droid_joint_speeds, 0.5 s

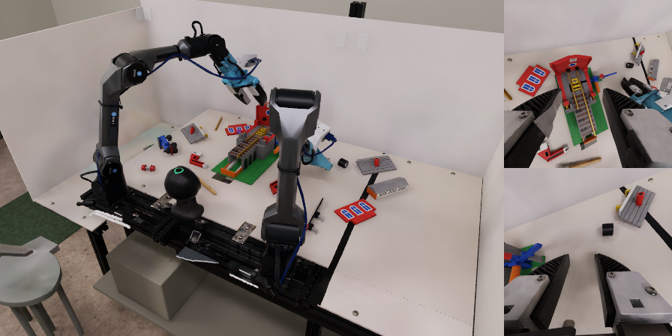R joints 18 97 -41 63 -19 -32, 416 -213 191, 75 -4 -66, -21 -96 -18, 44. L joints -28 107 -103 -10 58 -8, 434 34 340, 42 -37 -83, -31 -92 25, 69. Camera -543 -509 840, 71 40 -57, 49 -87 0

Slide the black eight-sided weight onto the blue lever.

[0.04, 0.11, 0.05, -0.07, -0.43, 0.08, 0.53, 0.00, 0.00, 0.00, 0.00, 0.00, 0.00, 0.26]
